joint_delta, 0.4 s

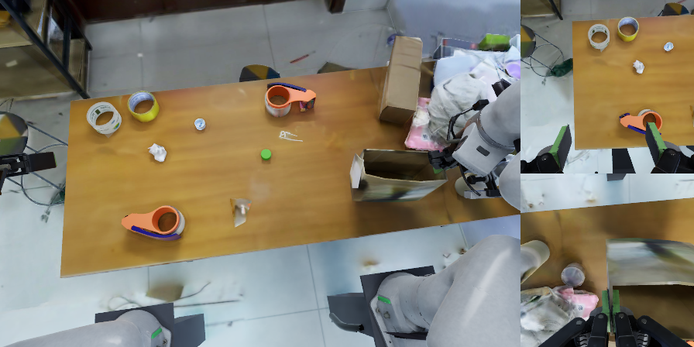R joints 44 -75 -57 -163 -54 96 -148, 285 -430 222, 0 2 -100, 5 100 2, 4. L joints 5 -63 6 -161 2 124 10, 344 405 396, 46 0 -89, -1 -100 0, 88. Camera 69 22 956, 33 -5 -94, -14 -99 0

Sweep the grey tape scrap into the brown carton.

R615549554466552562633496 L483511445475476500440489
